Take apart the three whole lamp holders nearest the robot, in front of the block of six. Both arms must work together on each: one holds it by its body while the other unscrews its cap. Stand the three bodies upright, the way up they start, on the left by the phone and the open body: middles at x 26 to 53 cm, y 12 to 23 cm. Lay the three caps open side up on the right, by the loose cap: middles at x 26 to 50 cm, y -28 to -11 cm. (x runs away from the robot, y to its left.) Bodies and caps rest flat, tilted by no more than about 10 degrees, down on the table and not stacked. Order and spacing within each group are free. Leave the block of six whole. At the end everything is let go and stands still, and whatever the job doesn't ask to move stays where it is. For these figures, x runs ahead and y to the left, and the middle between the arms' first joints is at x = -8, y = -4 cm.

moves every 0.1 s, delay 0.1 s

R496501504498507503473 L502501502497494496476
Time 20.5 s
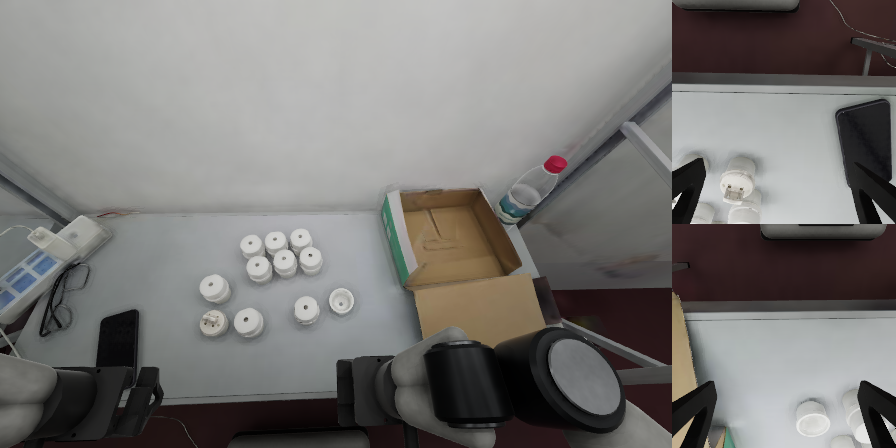C557 R520614251496600499400496496089e584557194 L432613248499600501400499497090e373545189

R491503508497515506473 L503502504494489491476
R490504510496518507485e501494502 L503503507492486489488
R487504509496517508500e501490503 L504502507492486489500
R491502511497517506500 L506502506493486488500e501497502
R492501513498518506500 L506502506493487488500e501497501
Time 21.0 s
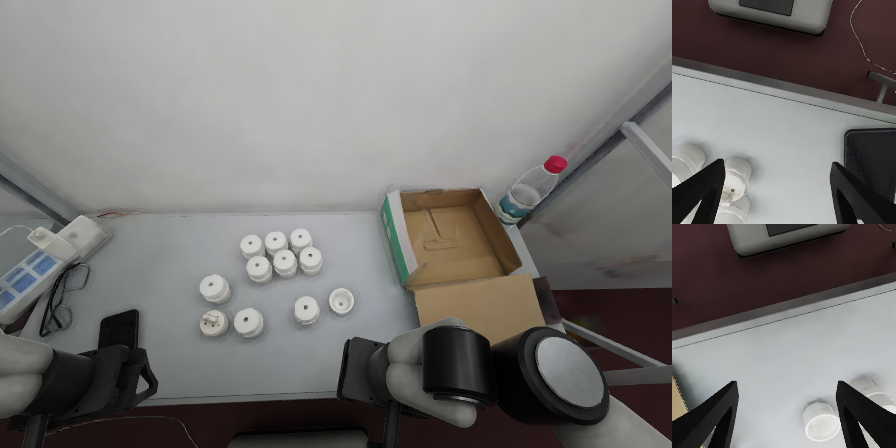C557 R516616255486599495404488526061e583556194 L434615251518598491405516474065e373546189

R490503511497518507500 L504503505492487489500
R488503510496517507500e500495503 L504500508493486489500
R487503510496517508500e500494504 L507500506493486489500
R489500512498518507500 L506502506492486489500
R491500514498518506500 L506503505492486488500
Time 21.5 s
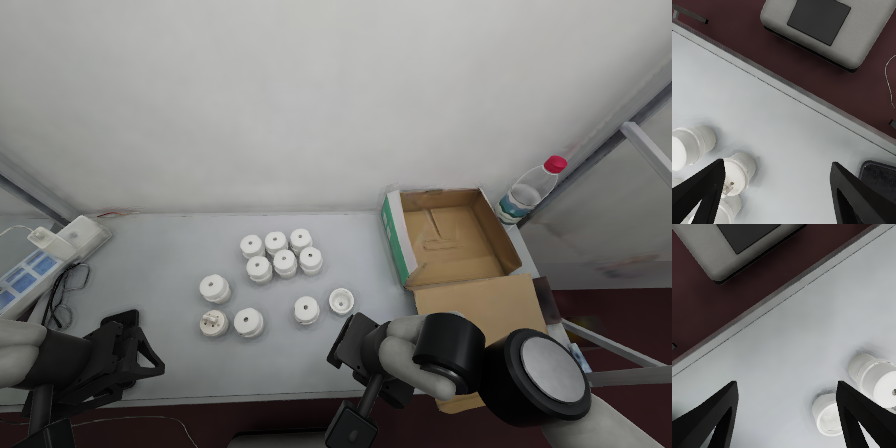C557 R511617260474596495420481557061e583557195 L435615254539591486418528450065e373546189

R489502511497517507500 L506504504492486488500
R486503509497517508500 L506503504492487489500
R487503509497518508500e498504502 L504504505491486489500
R485502509497517508500e498503503 L505503505491486488500
R487502510497517507500 L506504505492486489500
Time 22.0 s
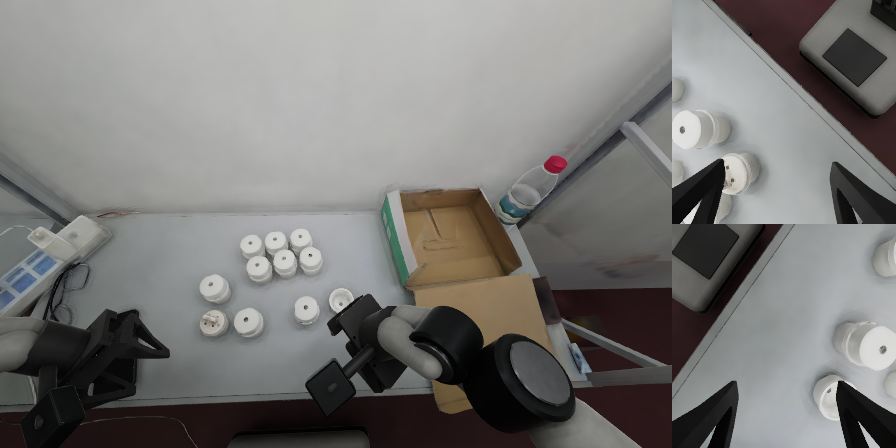C557 R508619265464593498442479579061e582559195 L437616257558581487437534430065e373548188

R488500513498517507500 L506503505492486489500
R486501511497517507500 L506503505492486488500
R485501509497517508500 L505503506492486488500
R484502509497517508500e495508504 L505503505492486489500
R486503509497517508500e495506505 L505503505492486489500
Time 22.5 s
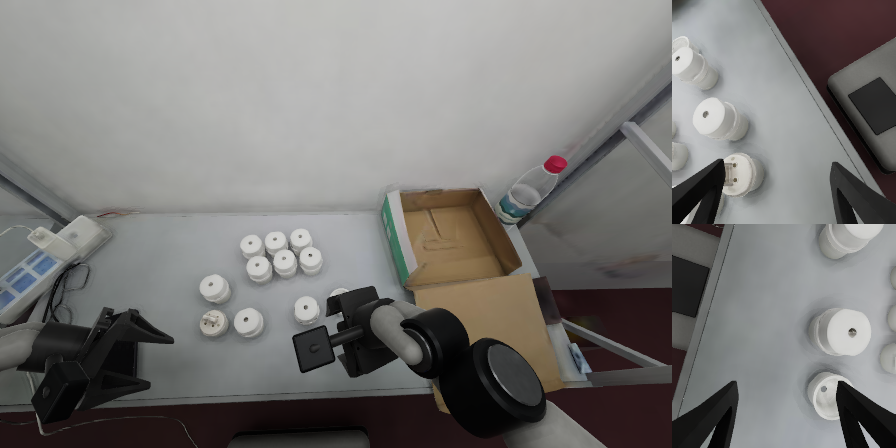C557 R502620271454588506476480595061e579565196 L439616261577564495466533412065e374551187

R488501512498517507500 L504503506492486489500
R491500515498518506500 L503504506491486489500
R488501512497517507500 L504503505492487490500
R490501507499510505500 L503503503495491494500
R492502505499510504500e496504504 L502502503495492494500
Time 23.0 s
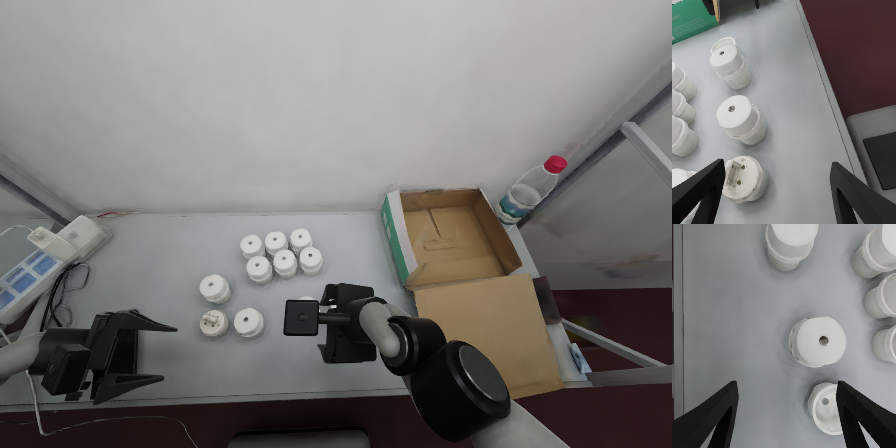C557 R497621275448584514502484599061e576570197 L440617263586551505489527404065e374554186

R493502507498512504500e495504505 L503500505494491492500
R492501508498511504500 L502503504495491493500
R492499510499510504500 L502504503495491494500
R493500508499510504500 L503502503495491493500
R494501507499510504500 L503501503495492494500
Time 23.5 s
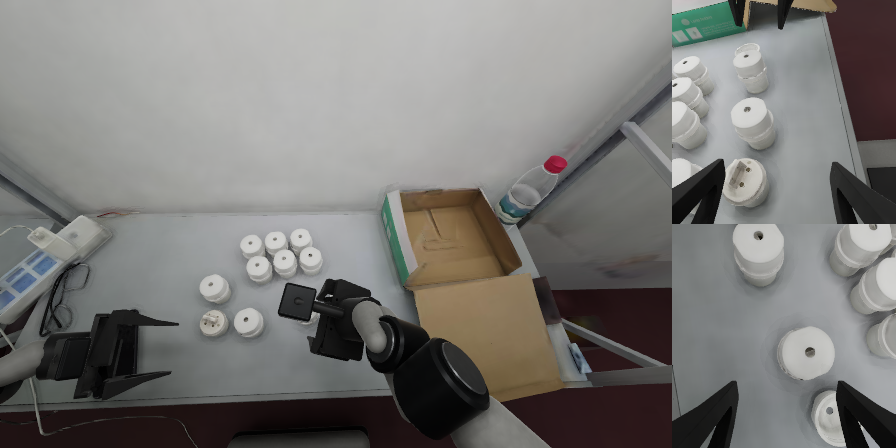C557 R495622278446582521521489597061e573574198 L441617266590541514506519402065e374555185

R494502505499509504500e495506502 L503502502496494495500
R494501505499508503500e496503504 L502501502497494495500
R497501506499507502500 L502501502497494495500
R495499506500506502500 L502501501497495496500
R495500505500506502500 L502501502497495496500
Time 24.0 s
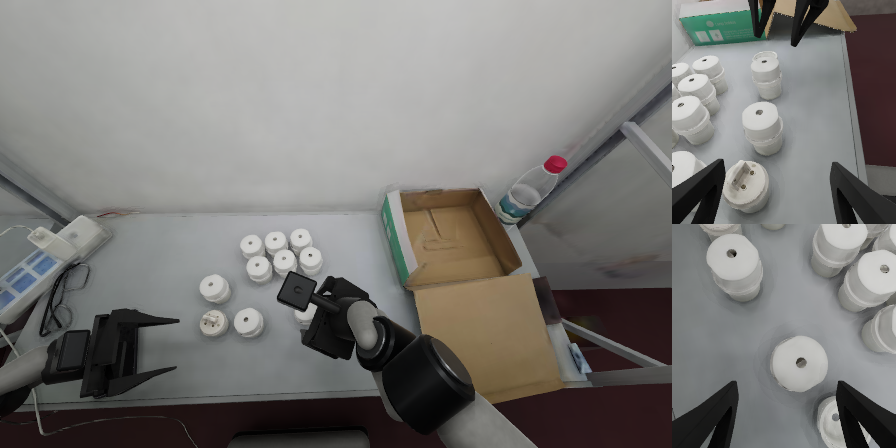C557 R493622280446580526535494593061e570578199 L442617267592534521518513402065e374556184

R495501504499507502500 L502501502496495496500
R496502504499506502500 L502502501497495496500
R496501505500506502500e496504502 L502501501497495497500
R498501505499507502500e496503502 L503500501497495496500
R498501505499506502500 L504499502497495496500
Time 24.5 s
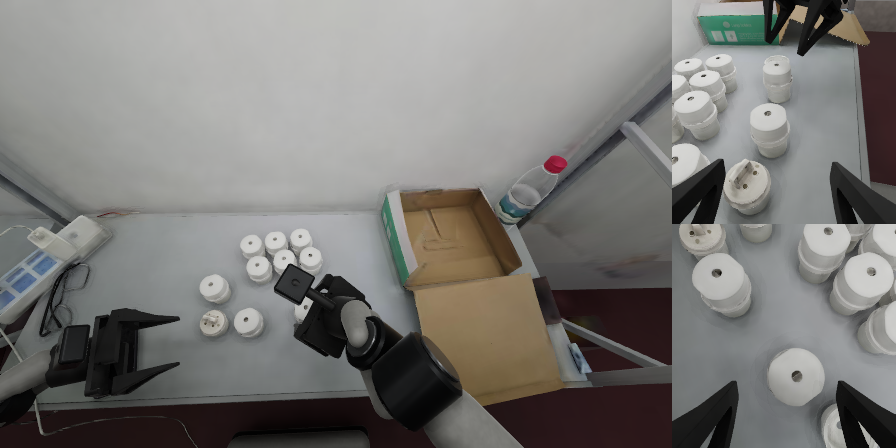C557 R491623282446579530545497589061e567581199 L442617269592530527526507404065e374557183

R495499505500506503500 L503501502497495496500
R496500505500507502500 L503501501497495496500
R496502504499507502500 L503500501497495496500
R496501502499504502500 L503500500498497497500
R499500502 L502500499
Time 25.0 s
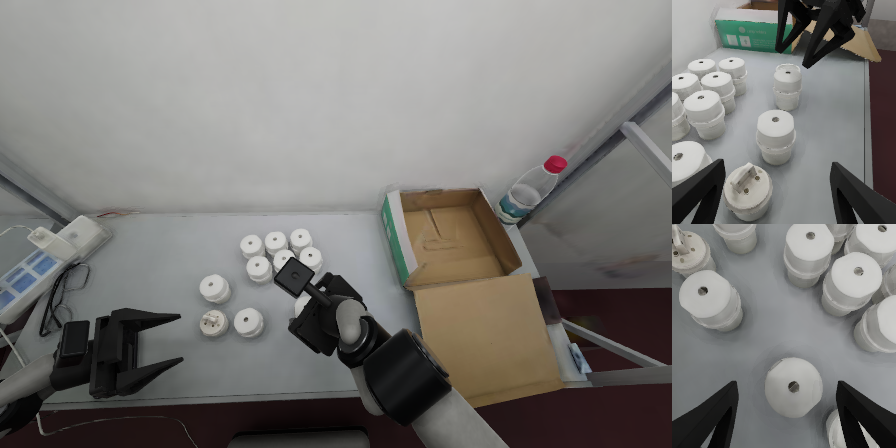C557 R489623284446577534554500584061e563585199 L442617270591525533534501406065e374558183

hold
hold
hold
hold
hold
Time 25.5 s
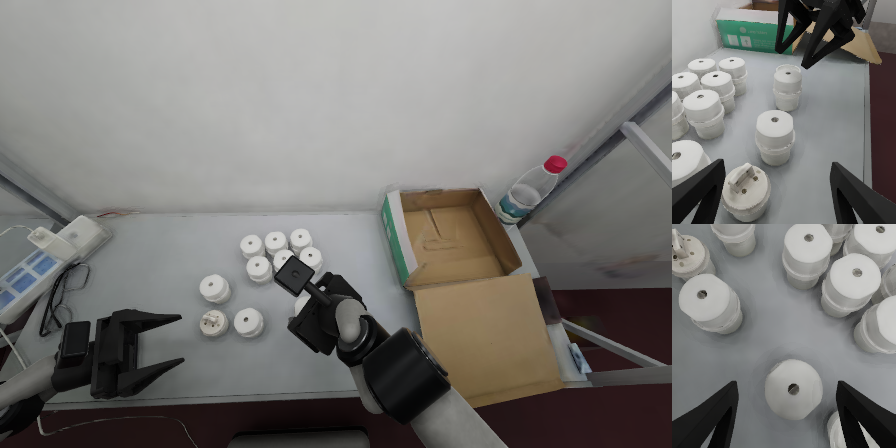C557 R489623284446577534554501584061e563586199 L442618269591525534535501406065e374558183

hold
hold
R499505502500500500513
R498509503500500500513
R498509505501499500508
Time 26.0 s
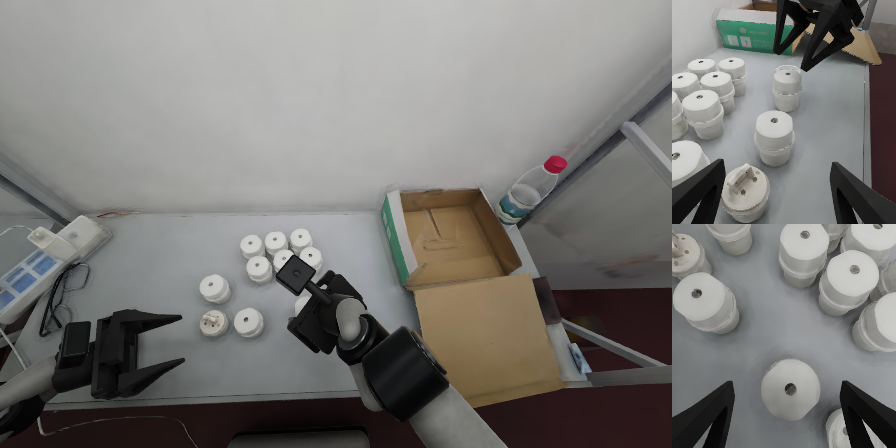C557 R490625285447578534556501583072e562586200 L443618269591525534535500406065e374558183

R496506505
R498503503
R497503501
R497503501
R497505500
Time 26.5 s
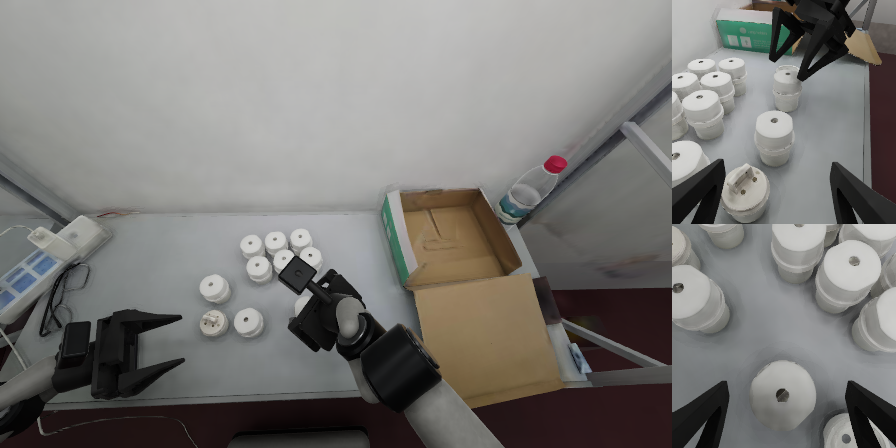C557 R490628286447577535555501583073e562587200 L443618269591525534535500406065e374558183

R497504500
R497504500
R498505499e503497501
R498505499e503496501
R498504499
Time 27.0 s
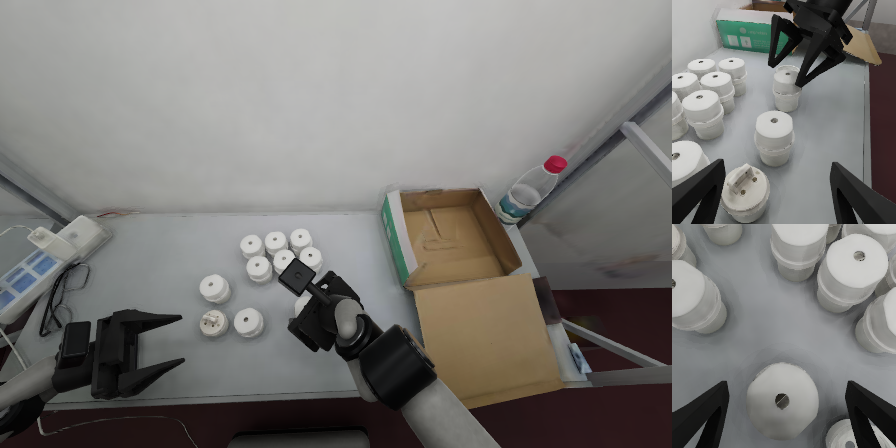C557 R489631286446577534555501583073e561587199 L443618269591525534535500406065e374558183

R500502503
R499502502
R499503501
R498503501
R499504501
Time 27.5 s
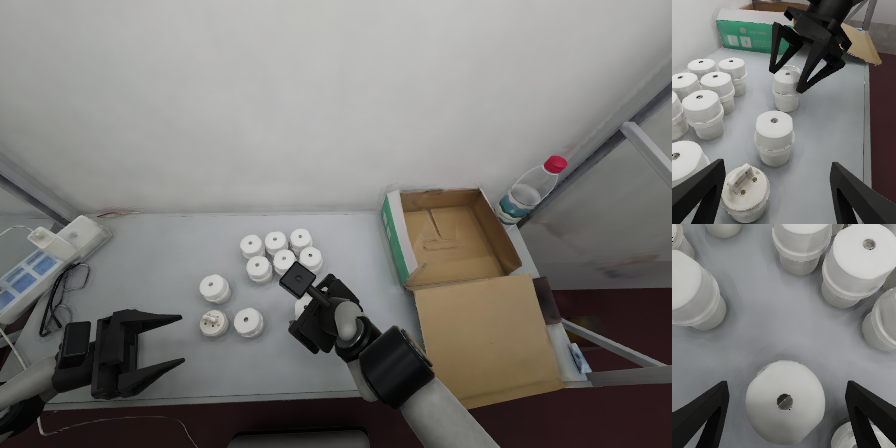C557 R489633286446577534555501583073e561587199 L443618269591525534535500406065e374558183

R499503501
R499502501
R498501500
R498500500
R498500500
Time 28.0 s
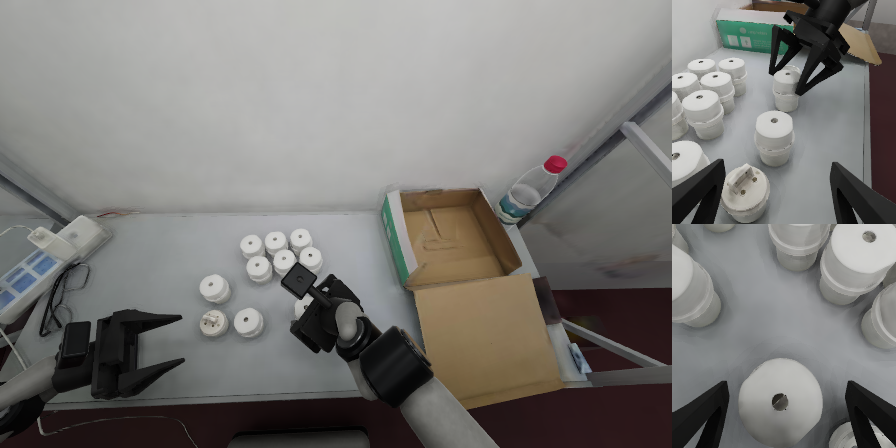C557 R490634286447577534555501583073e561587199 L443618269591525534535500406065e374558183

R498499500
hold
hold
hold
R499500500500500500460
R499500500500500500460
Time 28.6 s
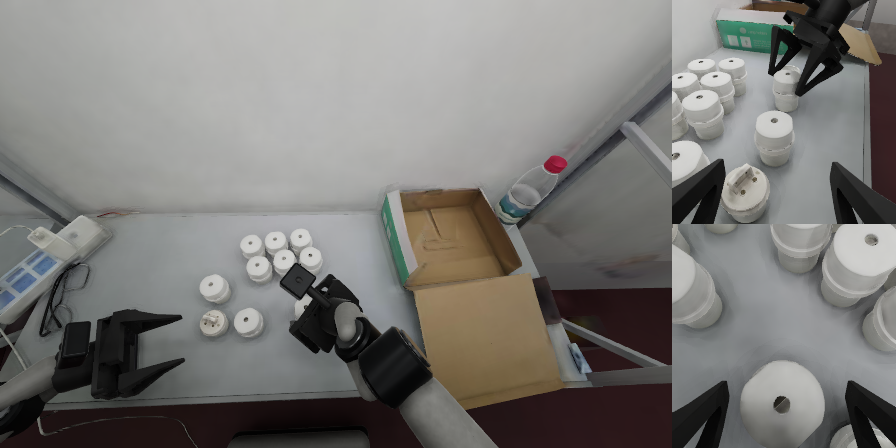C557 R489634286447577535555500584060e561587199 L443618269591525534535500406065e374558183

R500500500500500500460
R500500500500500500460
R500500500500500500460
R500500500500500500460
R498494499 L503500501500501500500
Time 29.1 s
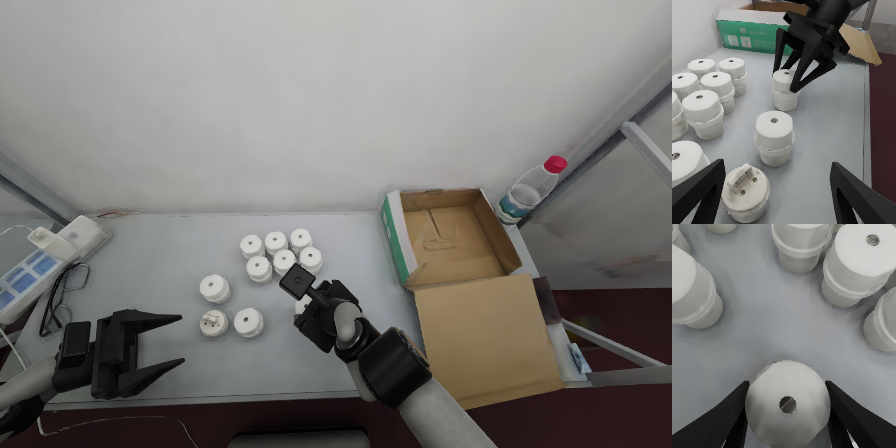C557 R489634286446577535555500584046e561587199 L443618269591525534535500406065e375558183

R496488499 L506500502
R495485498 L507501502500502500500
R494484498 L507501501500503500500
R494483499 L507500501500503500500
R494482500 L506500502500503500500
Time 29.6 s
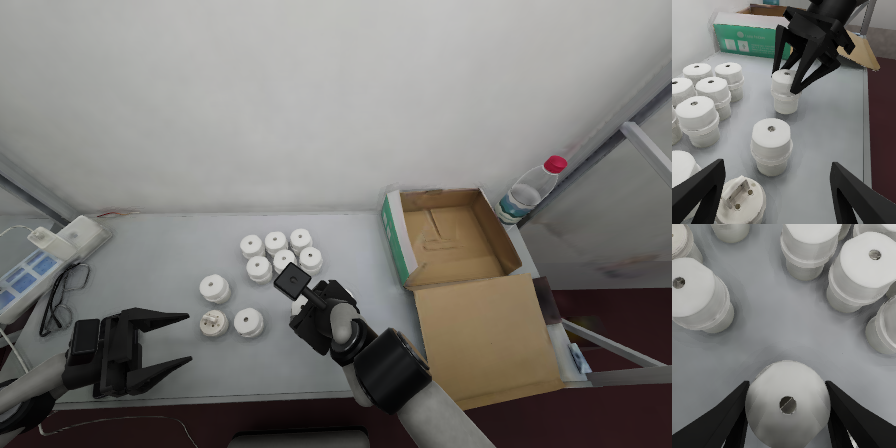C557 R487630285447577534555500584046e561587200 L446617270592523533534499406065e375560183

R496487500 L504501501
R494489499 L504502501500503501500
R492489498 L504501501500503501500
R488486497500500502490 L506501501501503501500
R488485497 L506501501501503501500
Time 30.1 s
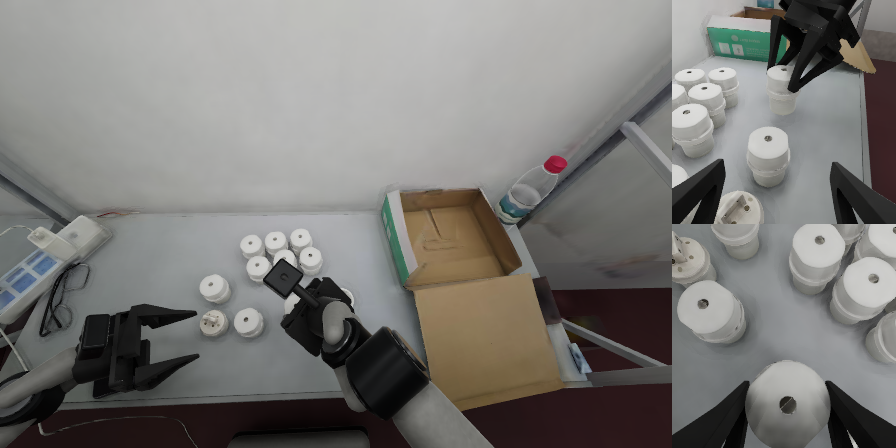C557 R484625284447577535555501584046e560586201 L449617271593522531531499405065e376562184

R489487496e499497506 L506501501500503500500
R489487496500500501490e499496507 L505501502500503501500
R489486497 L506501502500503501500
R493489498500500501490 L505501501500503501500
R489489496 L505502500500503500500
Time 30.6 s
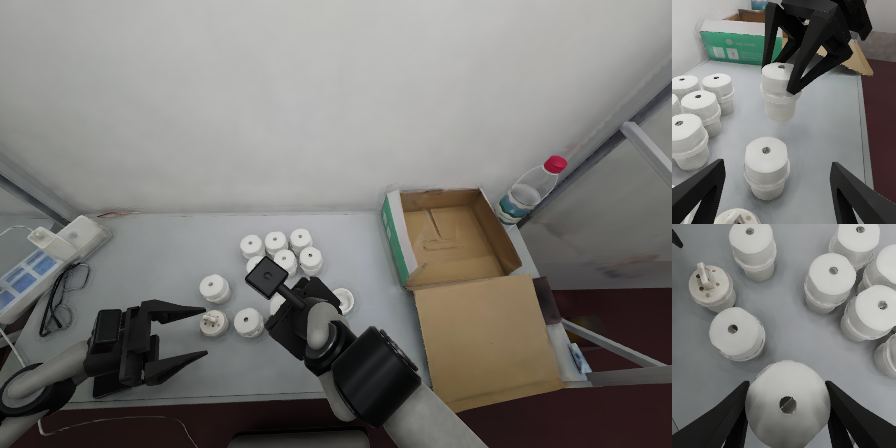C557 R479619282445576535555502583046e558587203 L452617272594521528528499404065e378565185

R489490496499501502490 L505502500500503501500
R486489495 L506502501500503501500
R486490495500500503490e497498505 L506501501500504500500
R486491495e499497506 L506502501500503500500
R488490497500500502490 L506503501500503501500
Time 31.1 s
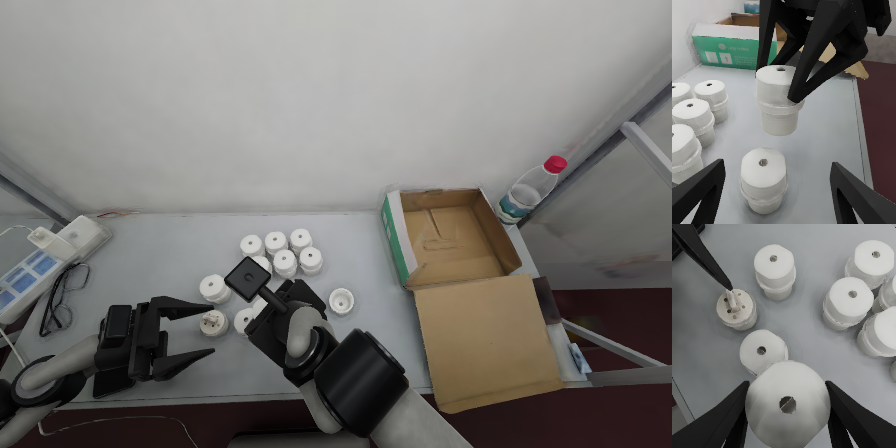C557 R472615279442574534555505583046e555588205 L455617273595520525525499403065e379567187

R491491498 L506502500500503501500
R490492496499500502490 L505502500
R489492496e498498505 L504502500
R490494496499499502490e500496506 L504502500
R492495498 L503503500
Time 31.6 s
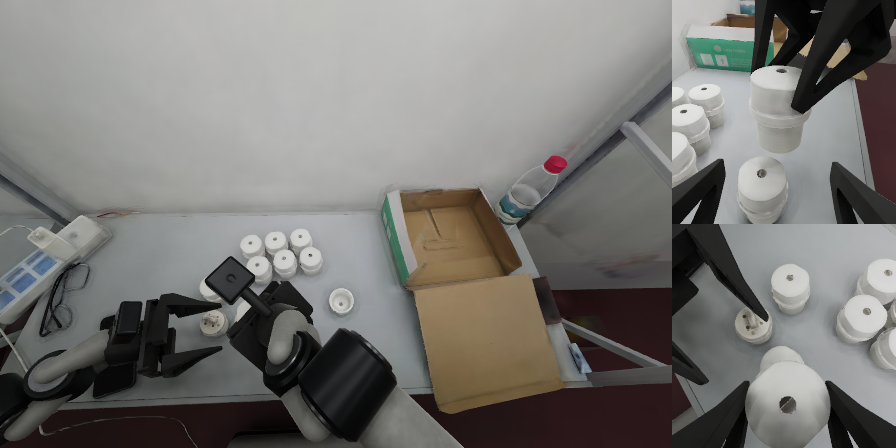C557 R468612277441573534556507583046e553589206 L457617274595520523524499403065e380569188

R494496500 L503503500
R492496499 L503503500
R493497498500500501490 L502502500
R495497499e503494505 L502502500
R496498498e505492506 L502502500500502501500
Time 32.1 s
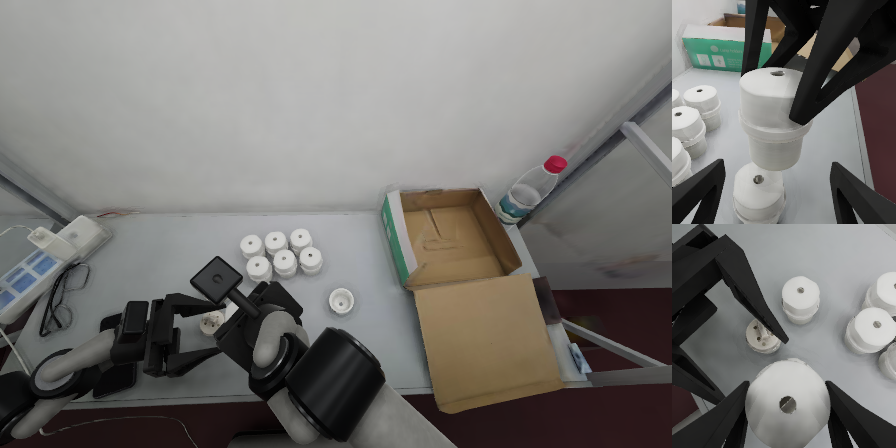C557 R464610276439572534556508583046e552588208 L459617274595520522523499403065e381570188

R497497499 L502502501
R498497501 L502502501
R496497500499500501490 L502502499
R495498499 L502502499
R496498498e502495505 L502502499
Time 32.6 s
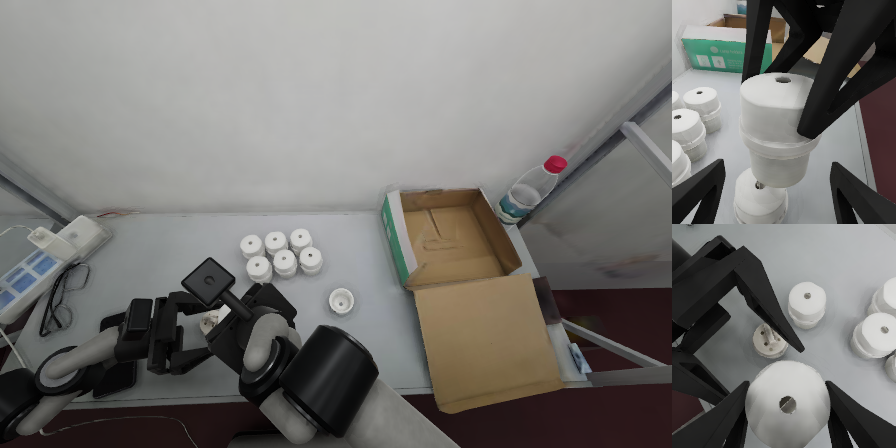C557 R462609276439571534556508583046e552587209 L460617274595520522523499403065e381570189

R496499498e503494505 L502502500
R496497500 L502502500
R497497501 L502502500
R496497499500500501490 L502503500
R496497499 L501502500
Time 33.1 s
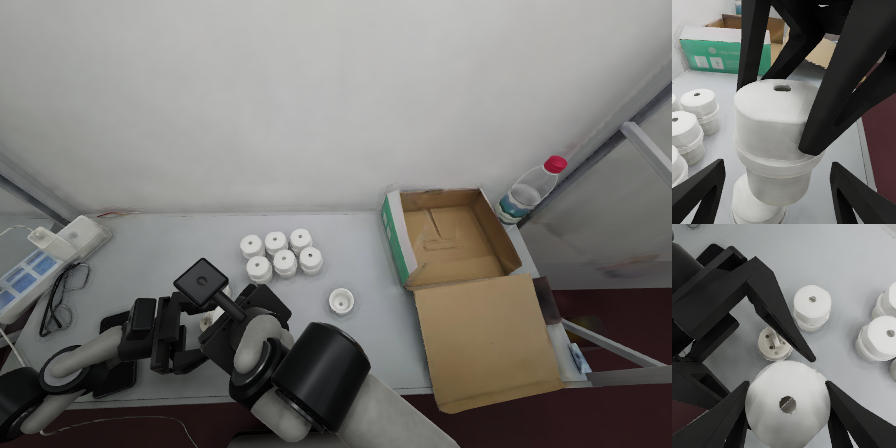C557 R461609276439572534556508582046e551587210 L461617275596520522522499403065e382571189

R498499499 L500502500
L499502499
L499502500
L500502499
L499502500
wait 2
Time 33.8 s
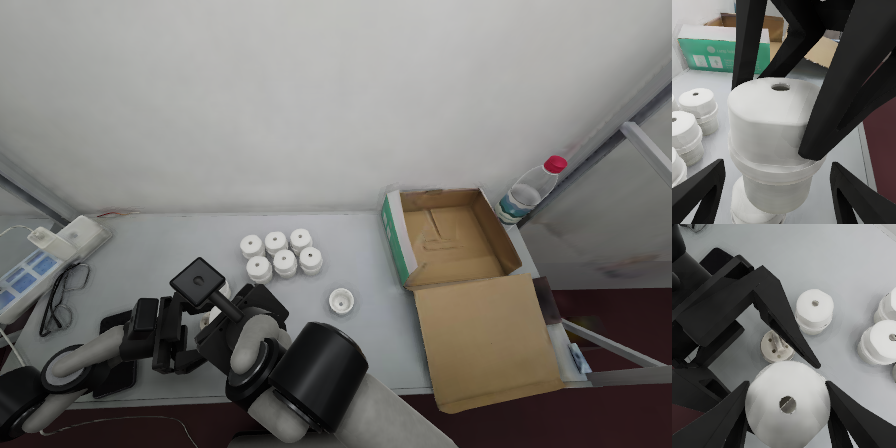C557 R460609275439571534556509583046e551587210 L462617275595521521522499402065e382571189

hold
hold
L500500499500500500460
L500500500500500500460
L500500500500500500460
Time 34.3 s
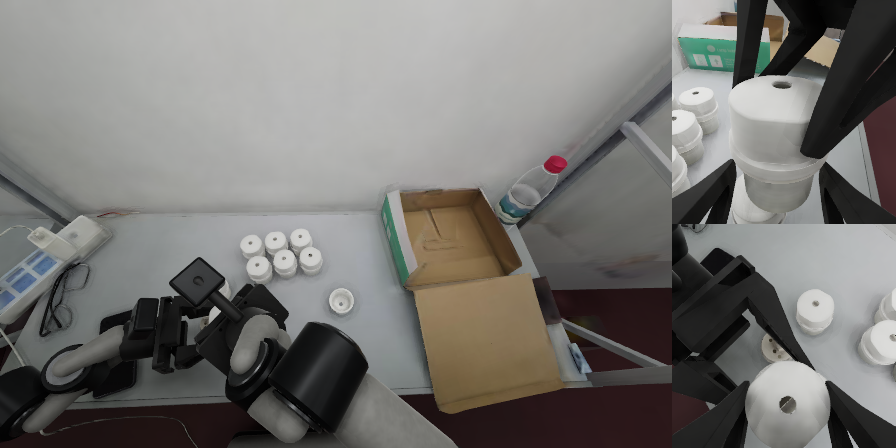C557 R460608275438571534556509583046e551587210 L461618275595521521522499402046e382571189

L500500500501500500461
L500500500501500500461
L500500500500500500461
R499500499501492500490
R499500499502483500490
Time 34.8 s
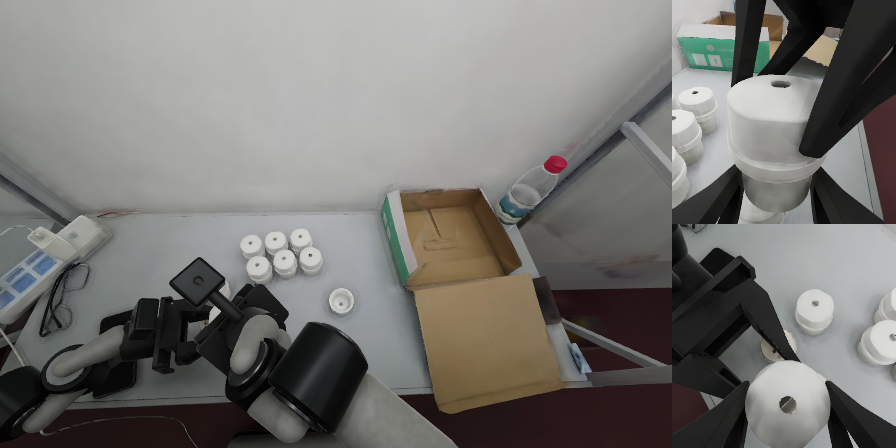C557 R460609275438571533553508584046e553584211 L461618275595521521522499402040e382571189

R500498499502479501490
R502498500503479500490
R502499500503479500490
R502498500503480500490
R501498500503480500490
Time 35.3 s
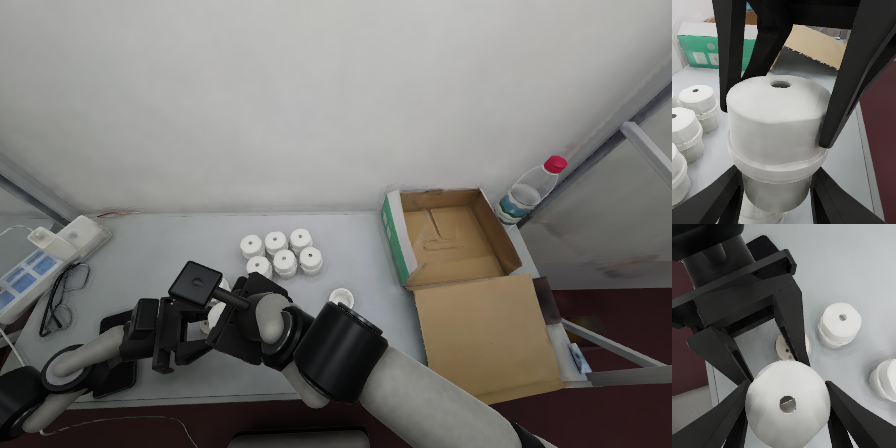C557 R460609275429569513523506597046e561570216 L461618275595522521522499402039e382571189

R501498500503479500490
R501497500503479500490
R501497499503480500490
R501497500503480500490
R501498500503479500490
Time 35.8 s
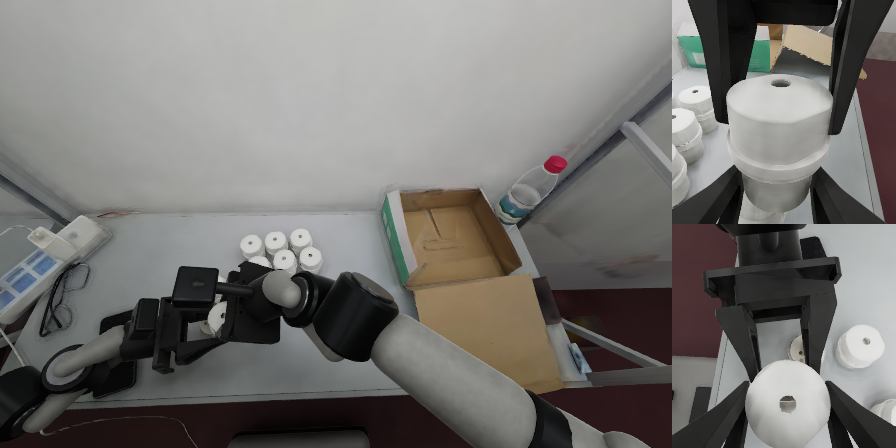C557 R460609274428568487484501599046e561562221 L461618275595521521522499402039e382571189

R500498500503479500490
R500498500503479500490
R500497500503480501490
R500497499503479501490
R500498498503479500490
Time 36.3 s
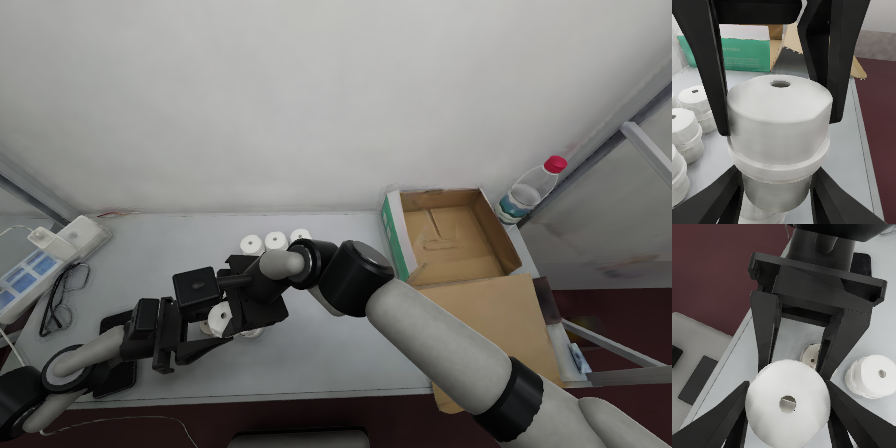C557 R460609273436568465449496586046e555561226 L461618275595521521522499402039e382571189

R500497499503479500490
R500497499502481500490
R500497499502483500490
R500497499501490500490e490492508
R499497499501496500490e497491505
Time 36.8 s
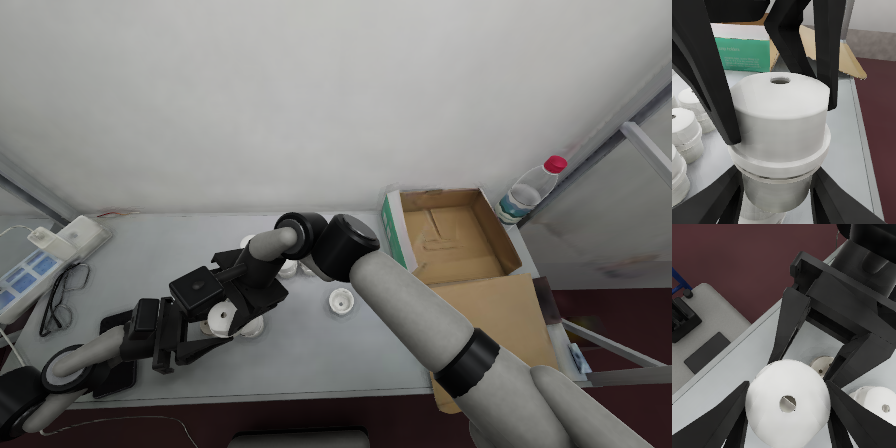C557 R460608273447569450427494568046e548561230 L461618275595521521522499402039e382571189

R500497501
hold
hold
hold
R500500501501500500522
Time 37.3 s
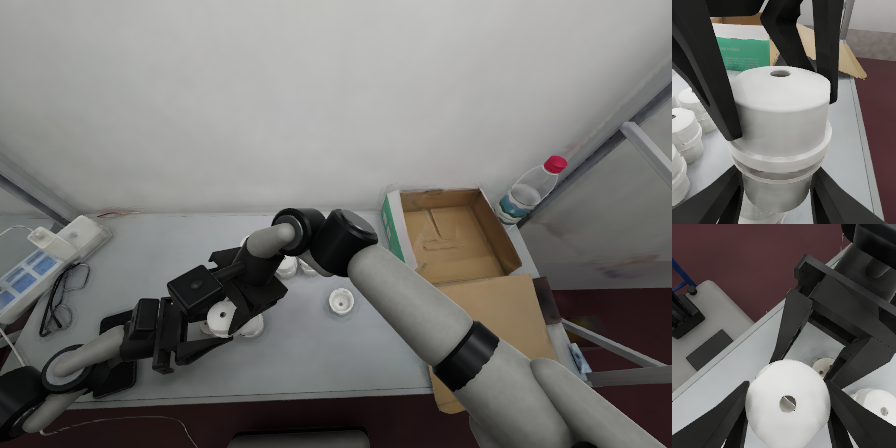C557 R460608273448570450427493568046e547560231 L461618275595521521522499402039e382571189

R500500501500500500522
R500500501500500500520
R501500500500500500505
hold
hold
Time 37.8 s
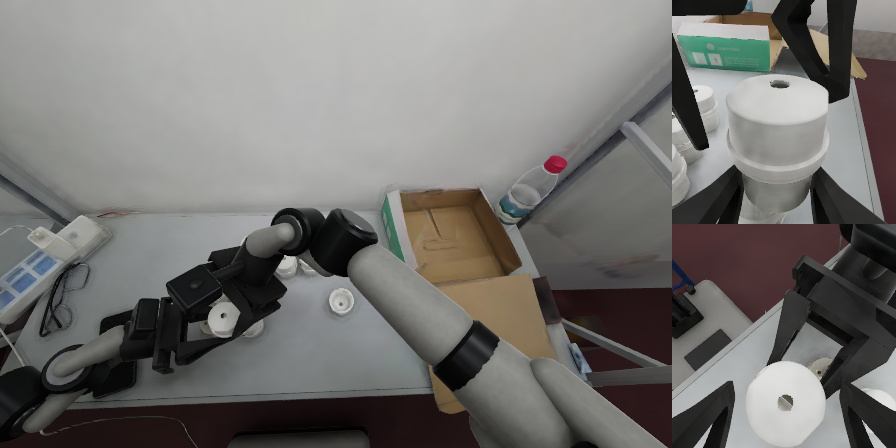C557 R460607273448570451427493568066e548559231 L461618275595521521522499402039e382571189

hold
R503496503504500501500 L500499499497501499490
R505491506508499501500 L500498499493501498490
R507489509510499502500 L500497499491502498490
R508489510511500502500e510482499 L501496499491502498490
R506494507507501501500e507483500 L500498499494501499490
R506493506510500501500 L500498498490502499490
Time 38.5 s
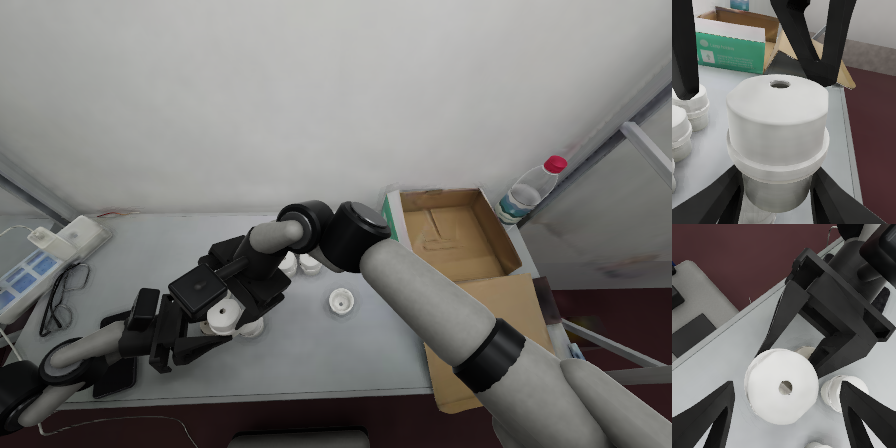C557 R462603276446574460426481565066e551556230 L462617275596520518520488403039e382570190

R505491507516499503500 L500498497484503498490
R506494505520498503500 L500495499482503497490
R507496505520499503500 L500494499482503496490
R505498502519499503500 L502494498482503496490
R505499501519499504500 L501495498482503496490
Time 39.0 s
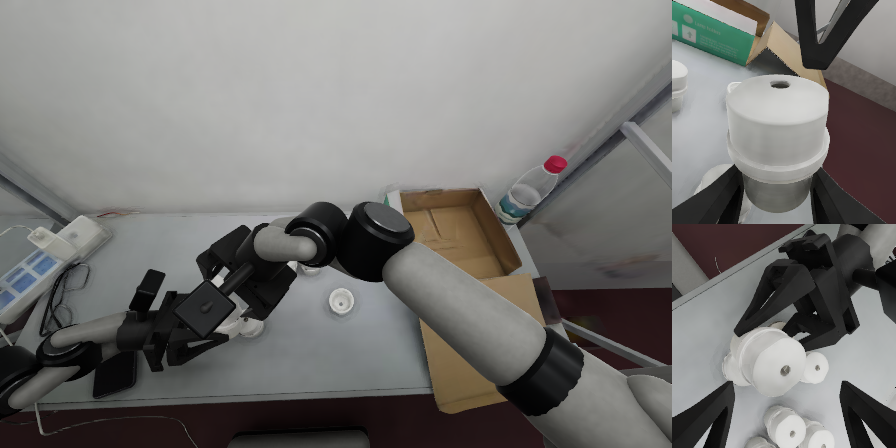C557 R463598280440579485428455552066e558551226 L461616273598518507515457411039e382567194

R504502500519499504500 L501494499482503496490
R504505500519499503500 L501494499482503496490
R503507499519498503500 L502493499482504496490
R501506499518498504500 L502493499482504496490
R501508498518499504500 L502493499482503496490
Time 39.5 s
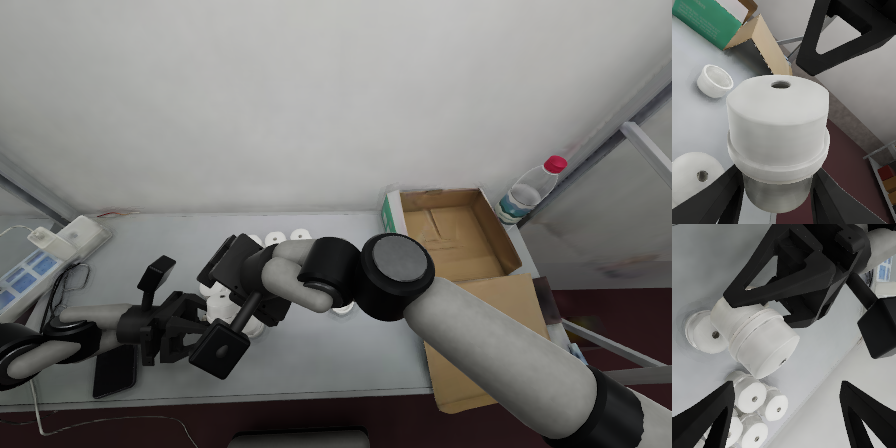C557 R464598282434574511431434530066e565552221 L461614273599512497507429430040e384566199

R501510498518499504500 L503492499482503495490
R500510499518499504500e508517485 L503493498482503495490
R501511500518500504500e507519485 L503493499482503496490
R499510501516500504500 L502493499485503496490
R499509503513500503500 L502494500488502496490
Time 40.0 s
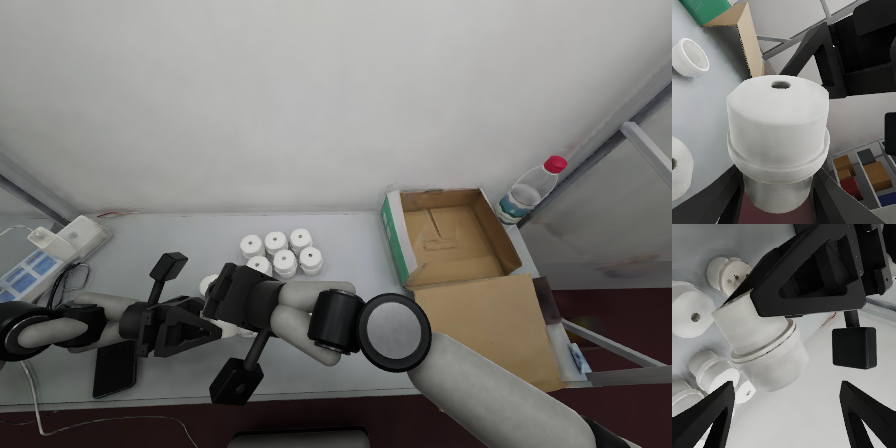C557 R463603281428562532436423503066e569558215 L461612272600503491499411455040e387566204

R498507502511500503500 L502495500489502497490
R497505500507500503500 L502497499492502498490
R497506500506500502500 L502496500496501498490
R497504502507500502500 L502497500497501498490
R497505501506500502500 L501498499496501498490
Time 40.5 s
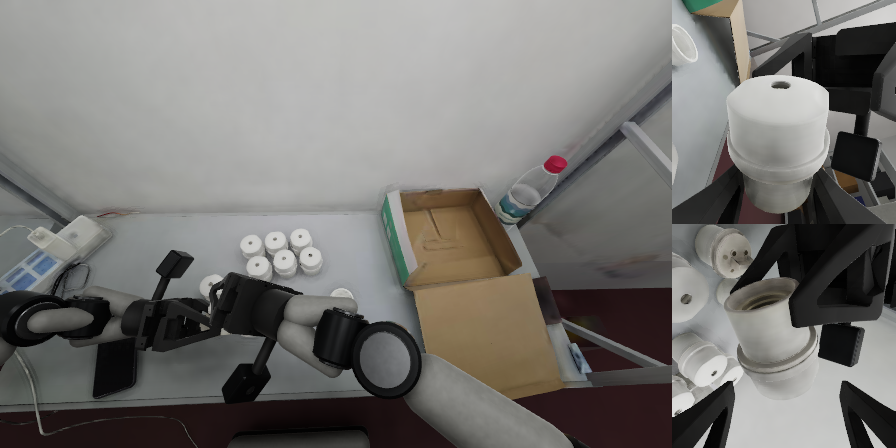C557 R463605283426554540438422490066e569562212 L461612272599499489495406465040e390566207

R496505501505500502500 L501498499497501499490
R496504502505501502500 L501498499497501499490
R497505502505501502500 L501498500497501499490
R497505501504500502500 L501498499
R497504502504500501500 L501498499
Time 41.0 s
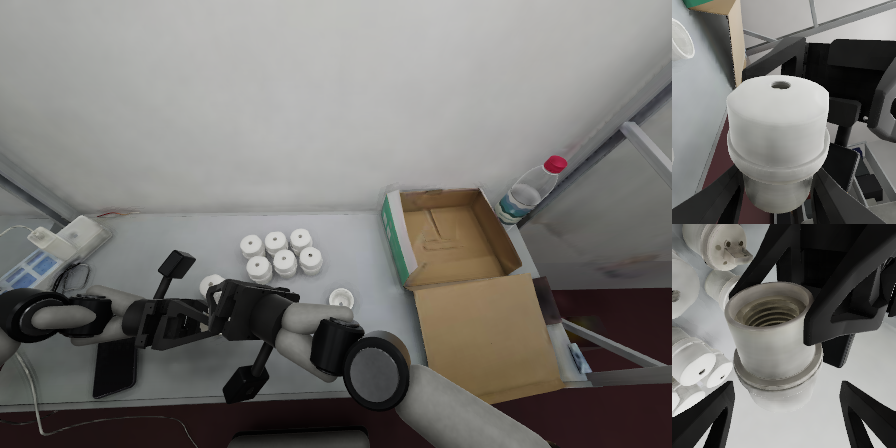C557 R461606283424548544441421483066e568565212 L461612272599497489494405469040e390566208

R497503503504501501500 L501498499
R496503502504501502500
R496504502504500502500
R497505502504500501500
R497503502503501501500
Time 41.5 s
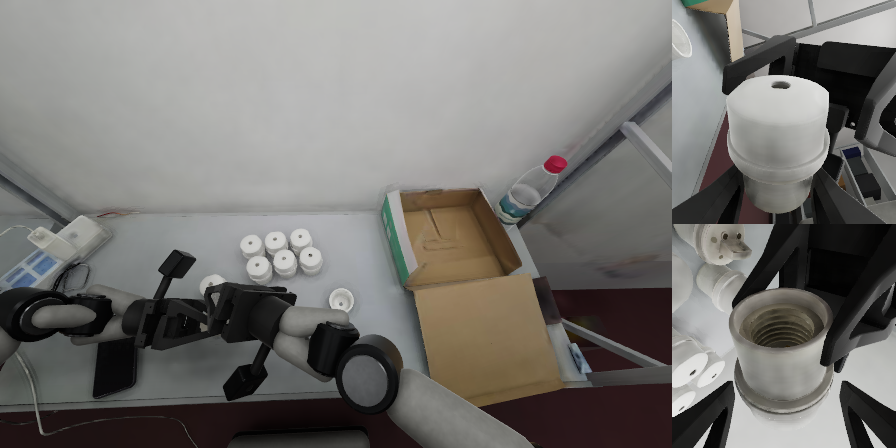C557 R460607285423543547442422477066e566568211 L462611272599497488494405470040e390566208

R498502501
hold
hold
hold
R500501500500500501460
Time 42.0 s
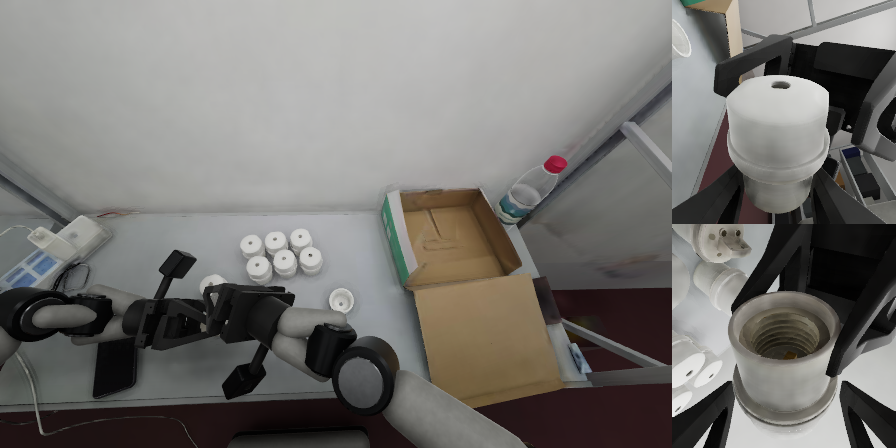C557 R459607285423542548442422476066e566568211 L462611272599497488493405470040e390566209

R500501500500500501460
R500501500500500500460
R499500499500500500460
R499500499500500500460
R499500500500500500460
